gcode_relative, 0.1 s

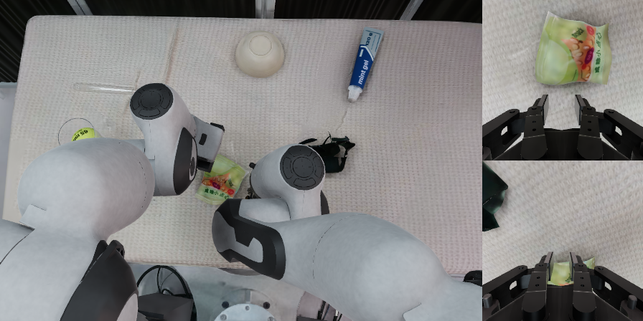R 368 25 63, 7 19 -98, -95 31 -1, 22. L 406 168 48, -4 -12 -99, -99 15 2, 34. Camera 177 28 1090, 23 4 -97, 15 -99 0

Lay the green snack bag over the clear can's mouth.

T1 G91 G1 X-0.3 Y0.4 Z-3.4 A0.0 B0.0 C0.0 S21.7
T2 G91 G1 X0.1 Y-0.1 Z-1.7 A0.0 B0.1 C-0.2 S34.2
